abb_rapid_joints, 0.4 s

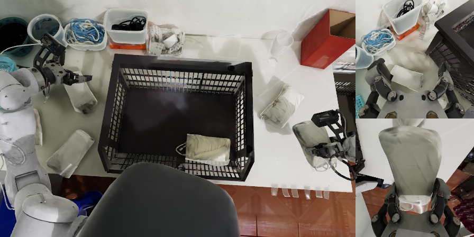R joints -114 32 106 -87 20 -23 60, 441 -442 148, 18 11 -98, 52 -85 0, 86. L joints 77 -50 -124 -106 24 -29 -80, 459 447 211, 76 -30 -58, -37 -93 0, 120. Camera 170 -13 923, 28 9 -96, 30 -95 0
T_ROB_R: MoveAbsJ [-113.7,32.0,106.0,-87.4,19.8,-22.7,60.0], vmax, fine, tool0;
T_ROB_R: g_MoveTo 86.2;
T_ROB_L: MoveAbsJ [76.9,-50.0,-123.5,-105.7,24.2,-29.2,-80.3], vmax, fine, tool0;
T_ROB_L: g_MoveTo 120.2;

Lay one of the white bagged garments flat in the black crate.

T_ROB_R: MoveAbsJ [-110.7,36.9,109.4,-93.0,26.1,-13.4,63.0], vmax, fine, tool0;
T_ROB_R: g_MoveTo 45.5;
